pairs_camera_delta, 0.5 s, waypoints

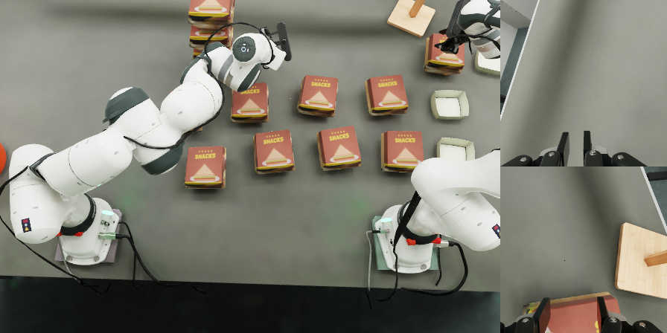R 686 -459 1300, -26 -11 96, 32 -95 -2, 48. L 84 -446 1339, 30 -31 90, 25 94 25, 18. Camera 1242, 0 -33 -94

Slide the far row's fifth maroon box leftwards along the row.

R: position x=+116 y=+1 z=+26 rotation rx=+0.6 ry=+0.8 rz=+0.3 grip=-1 | L: position x=+0 y=-3 z=+4 rotation rx=+0.0 ry=+0.1 rz=+0.0 grip=-1
